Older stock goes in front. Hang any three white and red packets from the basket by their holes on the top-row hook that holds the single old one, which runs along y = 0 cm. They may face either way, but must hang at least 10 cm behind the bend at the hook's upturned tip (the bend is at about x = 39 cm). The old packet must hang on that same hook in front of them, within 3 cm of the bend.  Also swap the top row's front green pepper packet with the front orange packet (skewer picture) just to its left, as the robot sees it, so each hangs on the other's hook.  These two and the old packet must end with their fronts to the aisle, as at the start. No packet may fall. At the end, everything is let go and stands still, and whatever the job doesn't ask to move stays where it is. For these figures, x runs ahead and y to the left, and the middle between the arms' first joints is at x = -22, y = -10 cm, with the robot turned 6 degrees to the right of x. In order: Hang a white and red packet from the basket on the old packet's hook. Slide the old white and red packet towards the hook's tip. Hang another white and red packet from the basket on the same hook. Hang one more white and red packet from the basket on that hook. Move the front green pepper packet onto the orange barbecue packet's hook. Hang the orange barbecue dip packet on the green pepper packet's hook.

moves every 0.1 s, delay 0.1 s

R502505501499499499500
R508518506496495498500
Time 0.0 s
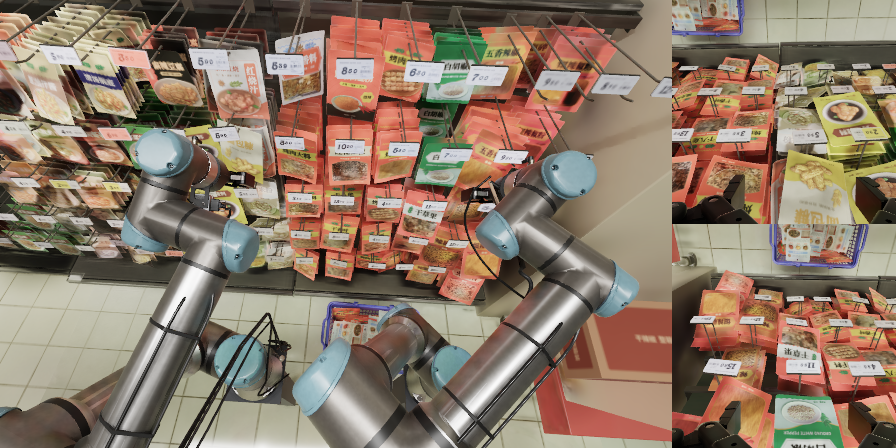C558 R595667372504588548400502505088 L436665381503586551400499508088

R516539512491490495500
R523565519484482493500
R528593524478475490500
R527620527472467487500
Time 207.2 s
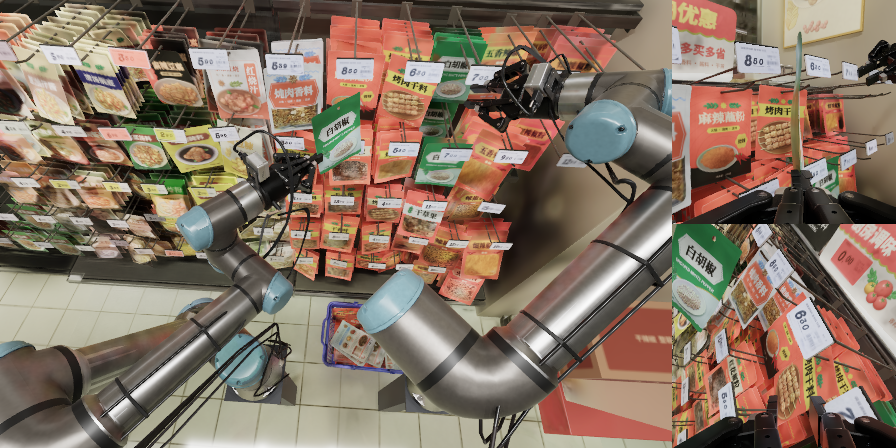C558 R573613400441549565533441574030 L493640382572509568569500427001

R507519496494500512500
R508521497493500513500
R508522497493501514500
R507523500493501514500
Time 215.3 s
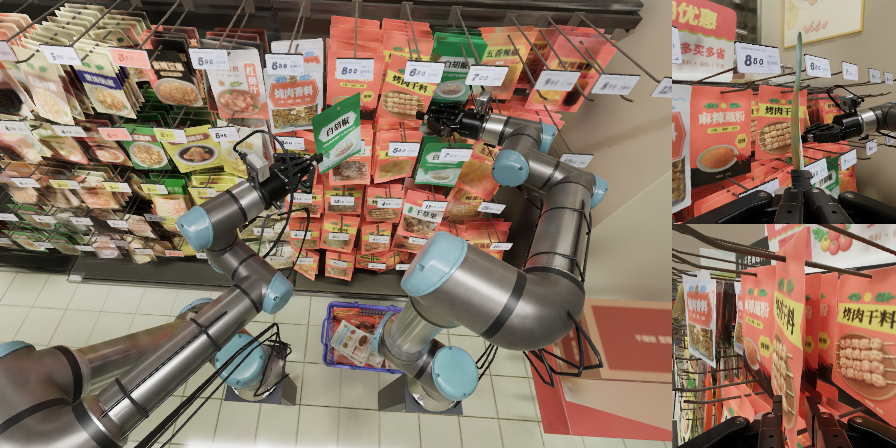C558 R560653438419521555556500583006 L493640382572509568569500427001

R499500500500500500494
hold
hold
hold
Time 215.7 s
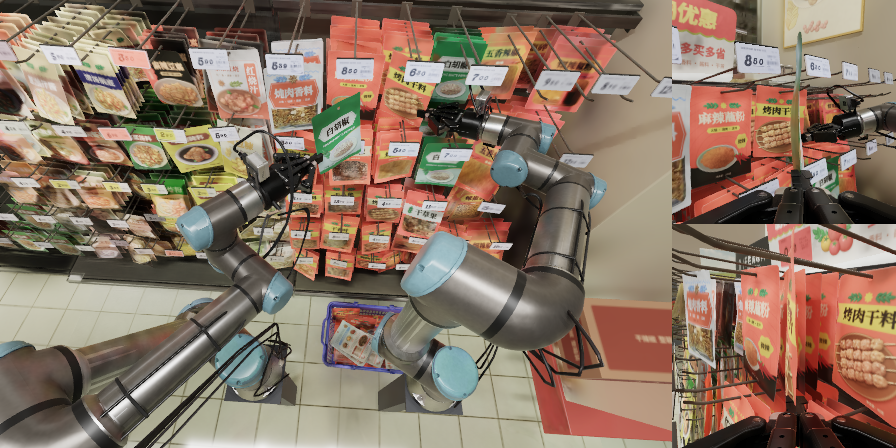C558 R560653438419521555556500583001 L493640382572509568569500427001

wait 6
R500498494494498501499
R499496488487496503499
R499495487486495503499
R499493483482494504499
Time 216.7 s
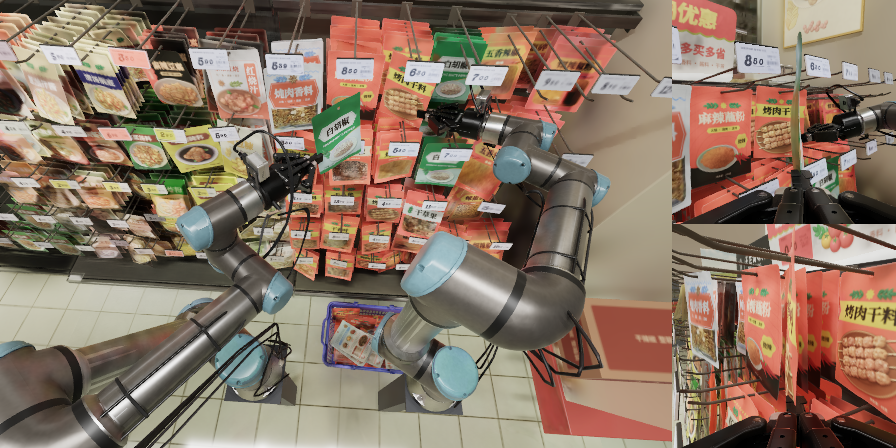C558 R560653436418523552554506584001 L493640382572509568569500427001

R499492481480493504499
R499492483481494504499
R497491482481494506499
R495491481481495508499
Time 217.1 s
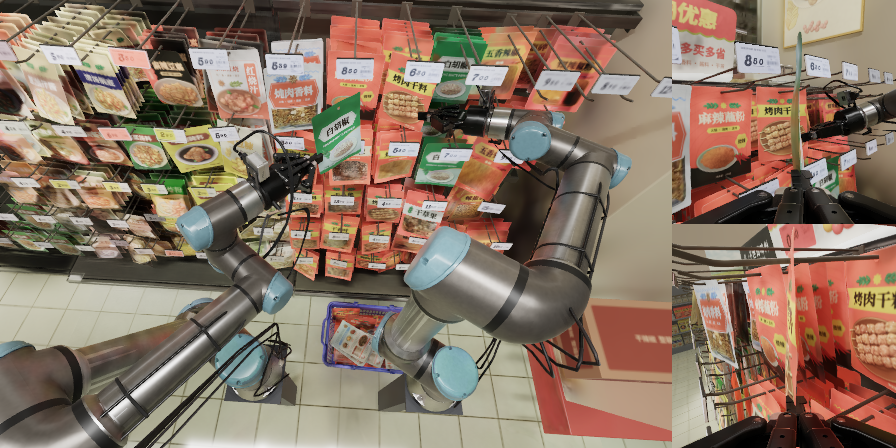C558 R559651432414528543549521584001 L493640382572509568569500427001

R494492482482496508499
R493491482482497510499
R492491481482497511499
R491491481483498511499
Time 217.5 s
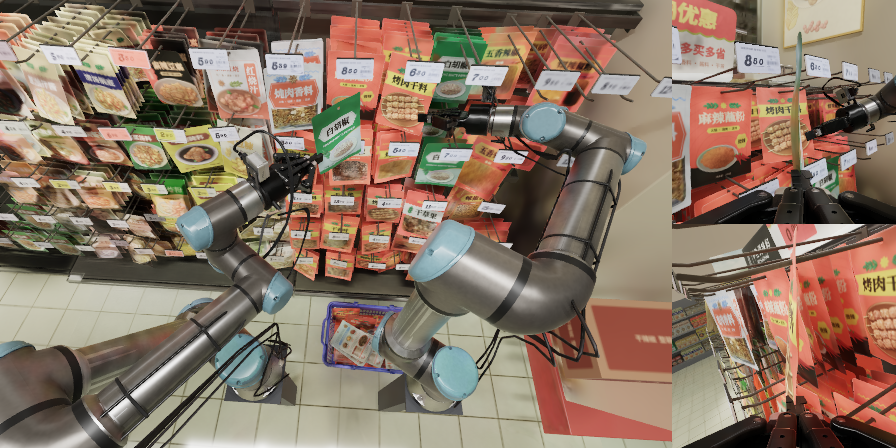C558 R557649427411527536544537581001 L493640382572509568569500427001

R492492480486498510499
R494493479490497509499
R495494478493497508498
R496495479495497507498
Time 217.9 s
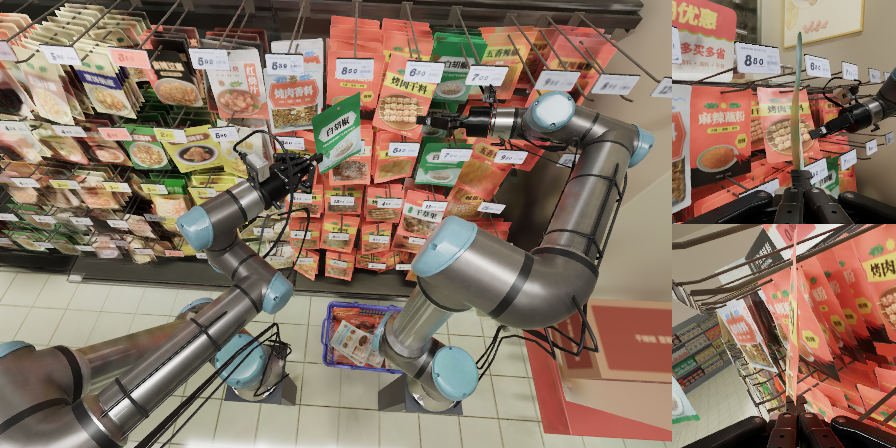C558 R556648423408524532540549578001 L493640382572509568569500427001

R497496479496497506498
R497496478496497505498
R497496478496497505498
R498496480497497504498
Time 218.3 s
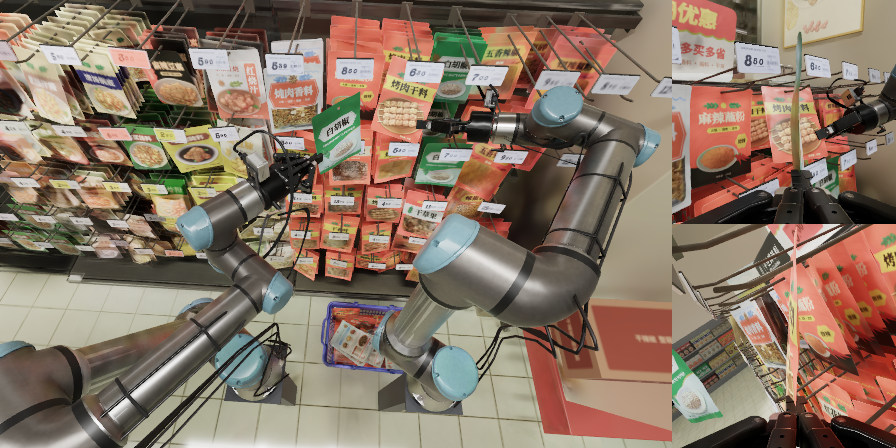C558 R555647417406520528534555576001 L493640382572509568569500427001

R499496480497496503498
R501496479498496502498
R502496480499496501498
R503496480499496500498
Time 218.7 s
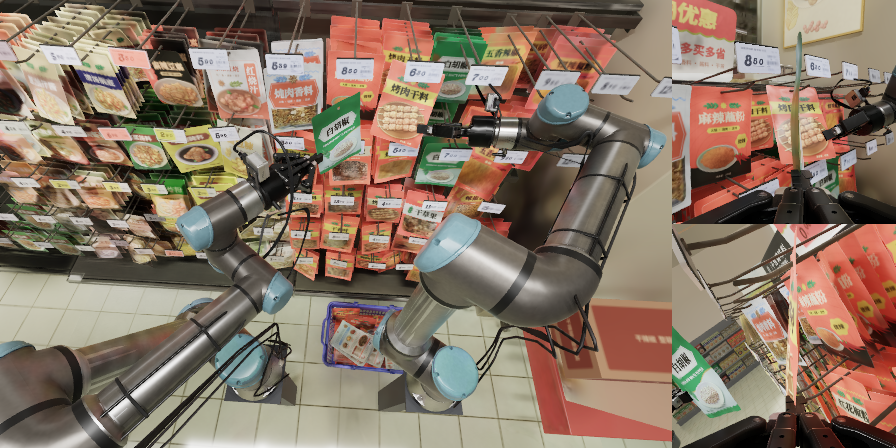C558 R554646412405518524530558576002 L493640382572509568569500427001

R503496479499495500498
R503496480499495499498
R503495481499496499498
R502494483500497499498
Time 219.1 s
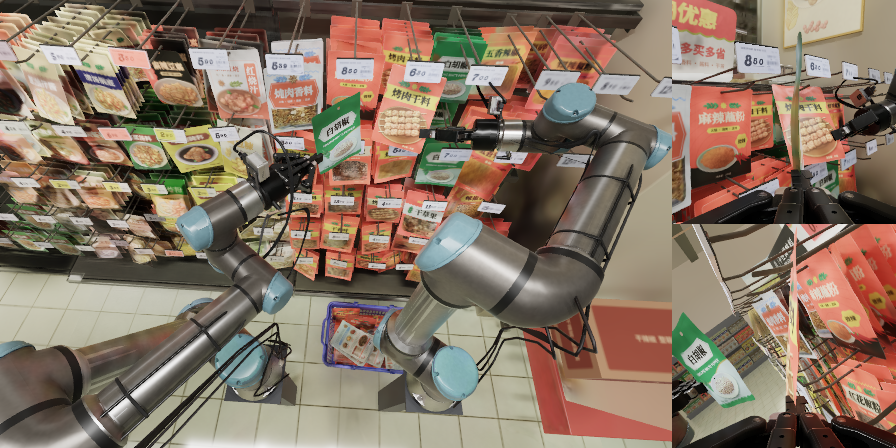C558 R555645407404518520527558576002 L493640382572509568569500427001

R502494484
R501495488
R501495489
R501495490500499500498
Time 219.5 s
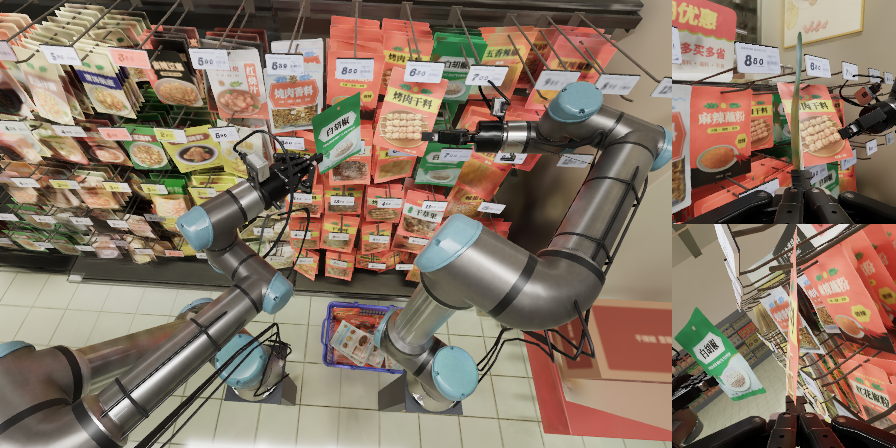C558 R555644404404519519526558577002 L493640382572509568569500427001

R501495490
R501495491
R500496493500499499498
R500496493
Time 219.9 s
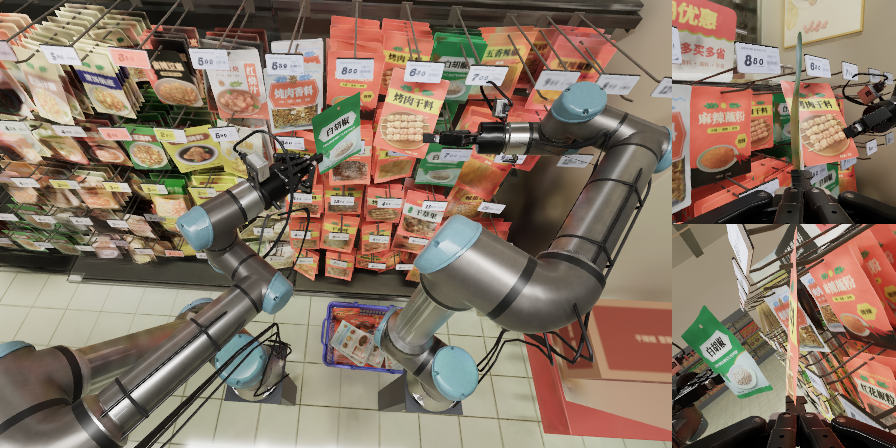C558 R555643401403518518526558577002 L493640382572509568569500427001

R500497493
R500497493
R500497494
R500498494
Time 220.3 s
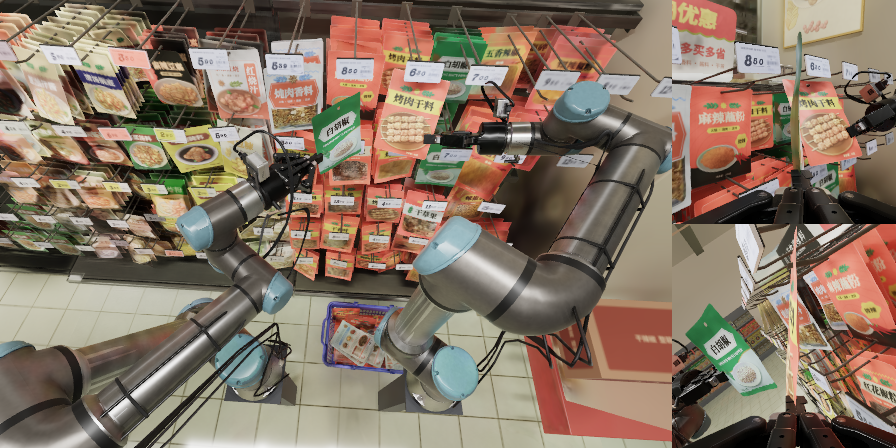C558 R555642399403519518526558577002 L493640382572509568569500427001

R500498495
R500498495
R500499495
R500499496
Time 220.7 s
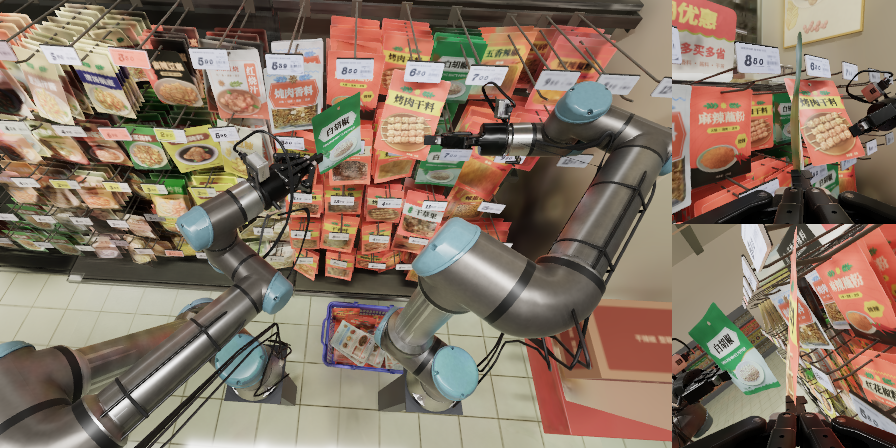C558 R555642398403519518526558577002 L493640382572509568569500427001

R500499496
R500499496
R500499496
R500500496
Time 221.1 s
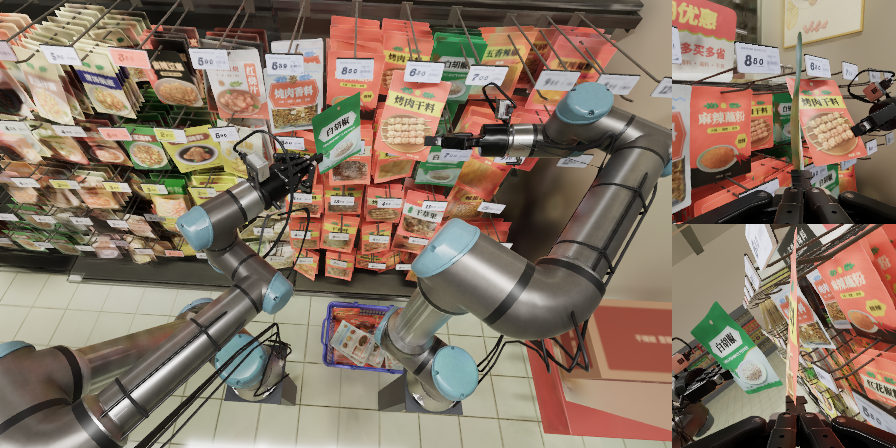C558 R555641397403519518526558577002 L493640382572509568569500427001

R500500496
R500500496
R500500496
R500500496
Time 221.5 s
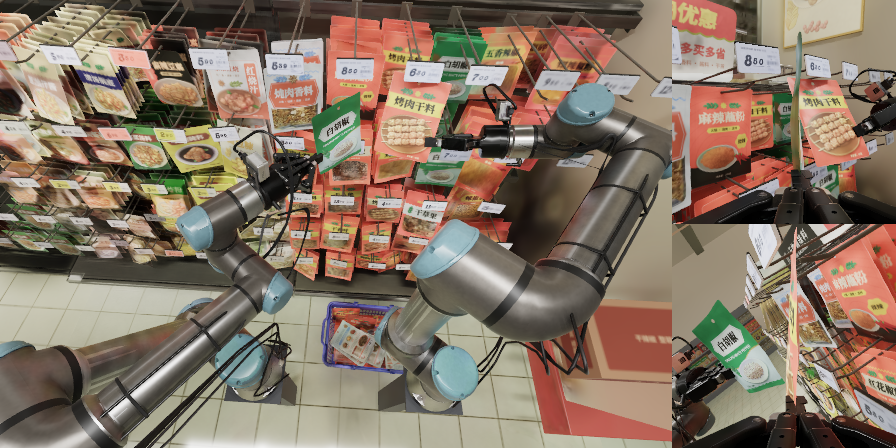C558 R555641396403519518526558577002 L493640382572509568569500427001

R500500497
hold
hold
hold
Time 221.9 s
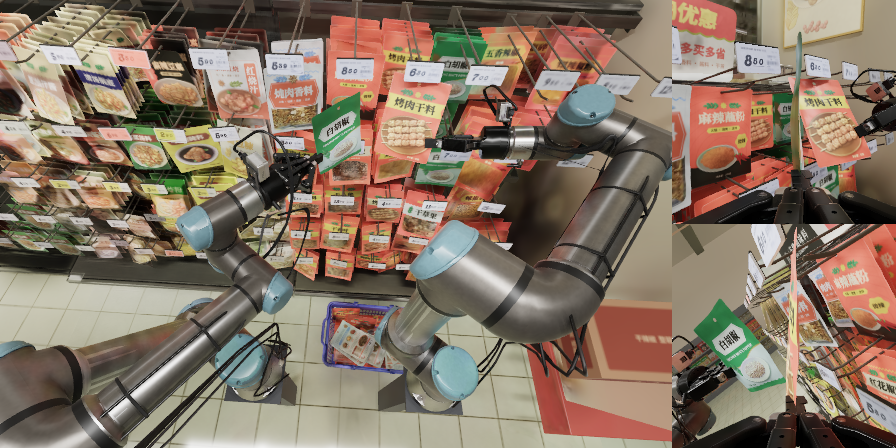C558 R555641395404519518526558577002 L493640382572509568569500427001

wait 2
R500501495
R500502489
R500503483
R499504480
R503505479
R507505479
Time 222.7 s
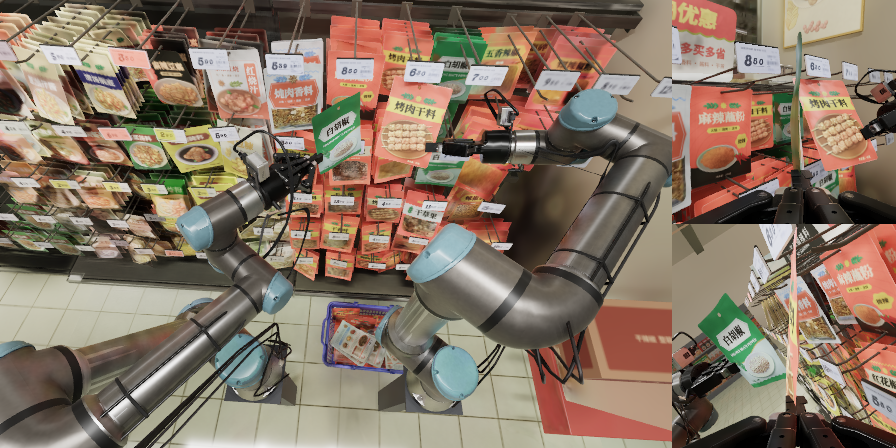C558 R555642391404519518526558577002 L493640382572509568569500427001

R510505480501501500498
R513505481502502500498
R514504481502503500498
R512503485502502500498
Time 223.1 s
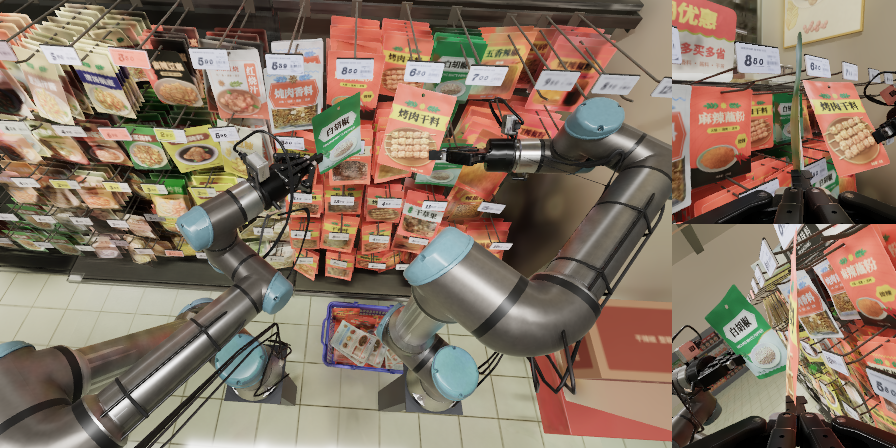C558 R558643386404519519527557578002 L493640382572509568569500427001

R514503489502503500498
R517504492503503500498
R520504495503503500498
R522505496503503500498
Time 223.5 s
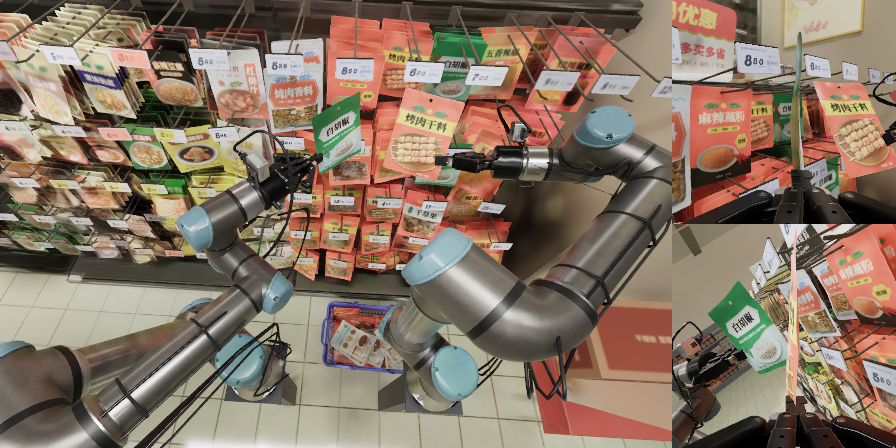C558 R561644384404519521528556578002 L493640382572509568569500427001

R523505497503503500498
R524505497503504500498
R524505498504504500498
R519504499503503500498
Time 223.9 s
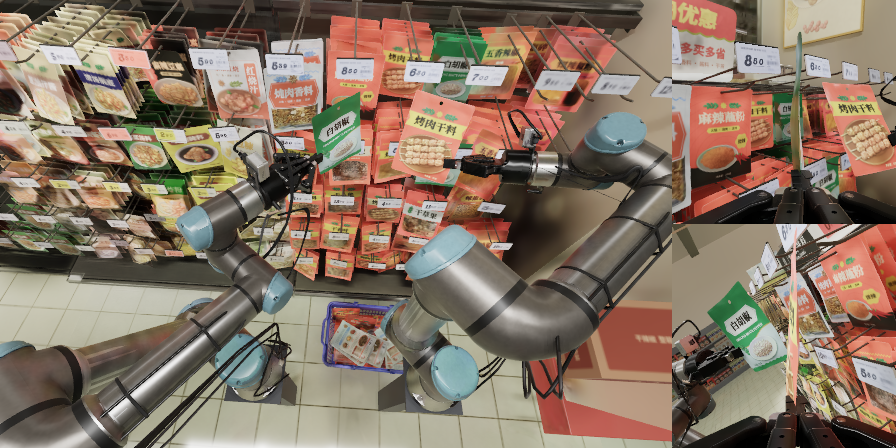C558 R566645383405519524531553579002 L493640382572509568569500427001

R519503500503502500498
R520502502
R521502503
R523501504502499500498
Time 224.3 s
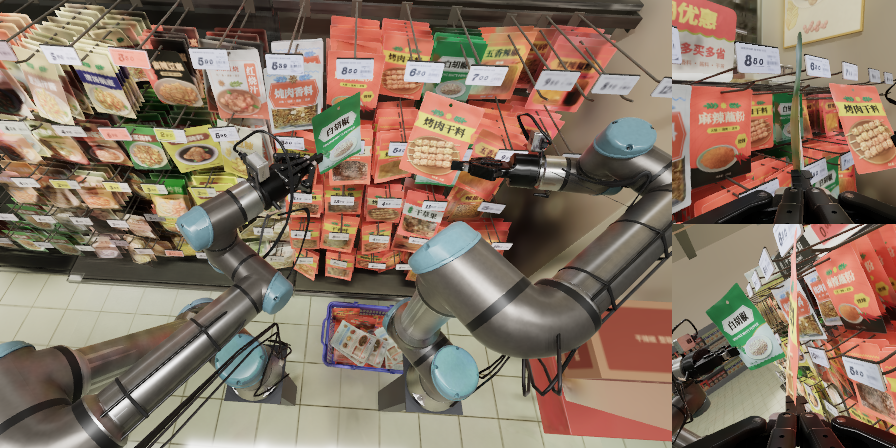C558 R572646383405518527533551579002 L493640382572509568569500427001

R523501505
R523501505
R521501505502499499498
R520501504
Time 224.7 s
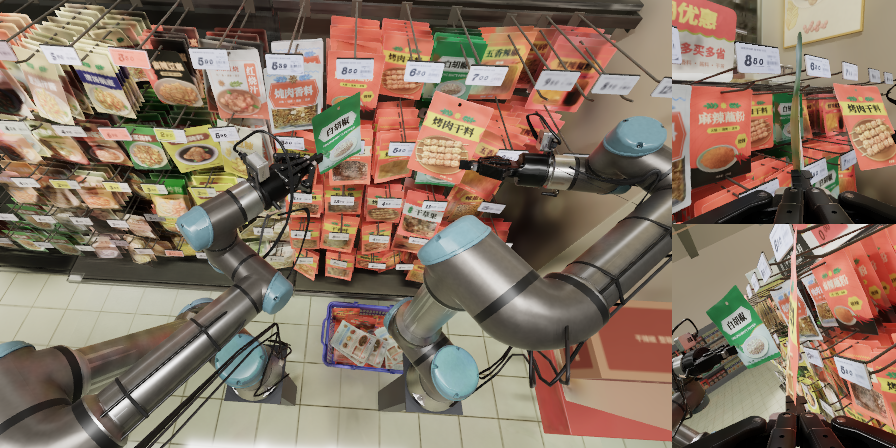C558 R577646384405518526532550580002 L493640382572509568569500427001

R518500504
R516500504501499500498
R515500504
R513500504501499500498
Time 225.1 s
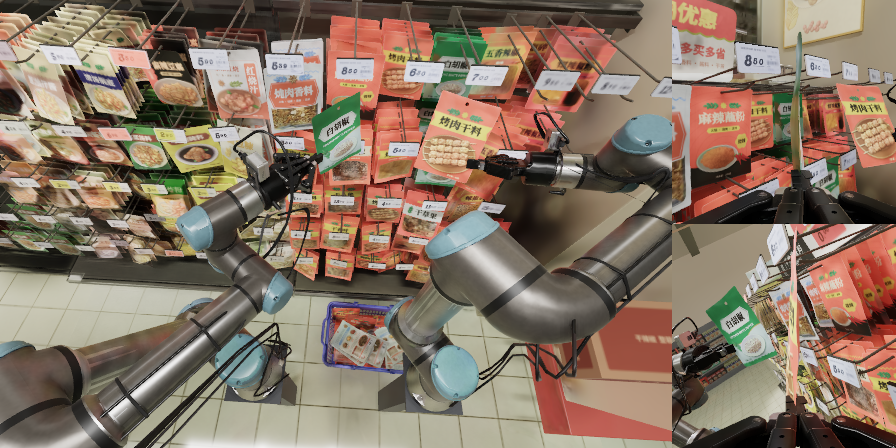C558 R581646384405518526532549581002 L493640382572509568569500427001

R512500503
R511500503
R510500503501499500498
R509500503
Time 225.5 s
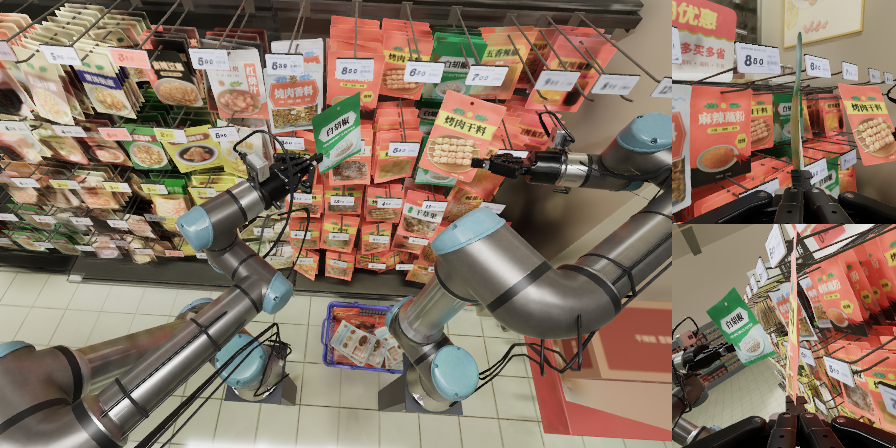C558 R584646385405518526531548582002 L493640382572509568569500427001

R508500502
R507500502
R506500502
R506500502
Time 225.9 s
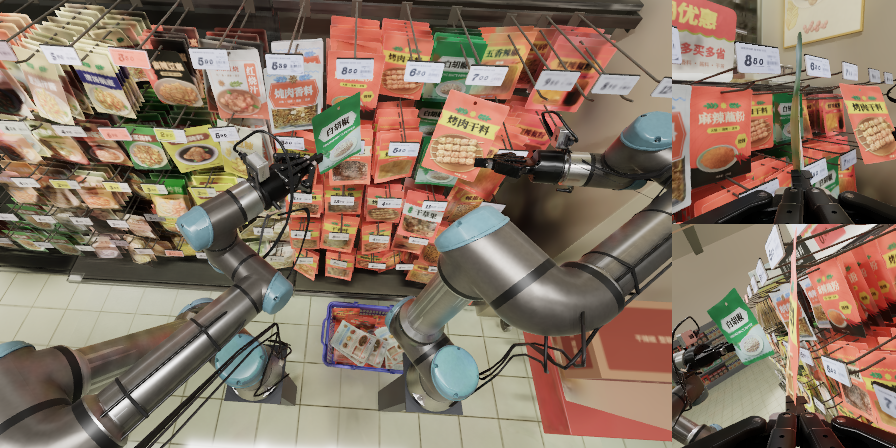C558 R585646386405518525531548582002 L493640382572509568569500427001

R506500502500499500498
R505500502
R505500502
R505500502
